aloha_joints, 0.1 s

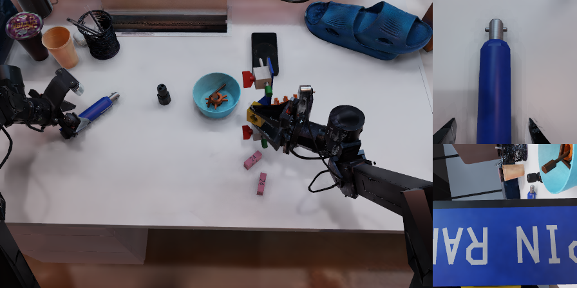R joints 14 112 56 49 -48 90, 440 -44 154, 43 90 -10, -14 -4 -99, 34. L joints 18 125 94 -37 32 55, 495 380 44, 46 -41 -79, -67 -75 0, 54. Camera 17 -3 843, 46 5 -89, 5 -100 -3
[0.315, 2.178, 1.636, -0.648, 0.561, 0.958, 0.61, 0.241, 1.948, 0.986, 0.853, -0.838, 1.578, 0.39]

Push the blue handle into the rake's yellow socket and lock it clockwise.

[0.317, 2.182, 1.643, -0.654, 0.568, 0.960, 0.63, 0.240, 1.960, 0.999, 0.990, -0.881, 1.576, 0.26]
